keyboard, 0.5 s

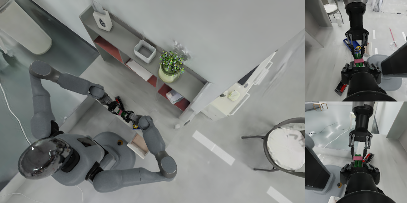R -234 1458 270, -65 67 35, 47 0 88, 32. L -253 1457 279, 42 85 -33, -57 -4 -82, 43. Camera 1611, 0 97 25, 100 0 0

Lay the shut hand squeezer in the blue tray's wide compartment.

R> x32 L> z17
